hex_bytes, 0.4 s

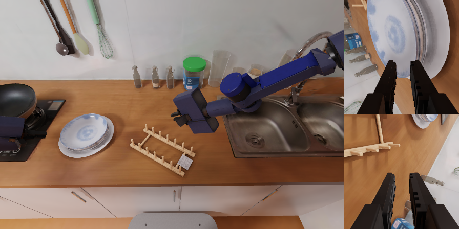R 10 460 415, -63 65 42, -52 -76 39, 12. L -538 550 395, 68 61 41, -58 79 -22, 12. Base. Head 0 47. Camera 672, 0 73 68, 100 1 0

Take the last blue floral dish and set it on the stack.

done
